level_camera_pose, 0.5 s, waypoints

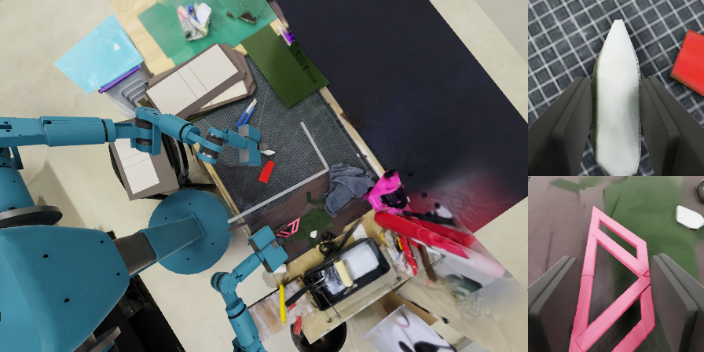R 90 836 -134, 69 56 45, 55 -1 -84, 39. L -5 851 201, 46 89 1, 4 0 -100, 26. Camera 878, 0 99 11, 100 0 0
R522709217569556545555499416039 L499713300546589501504500400026

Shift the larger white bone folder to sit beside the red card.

R522710216570556545555500416021 L498714301546589501504499400040
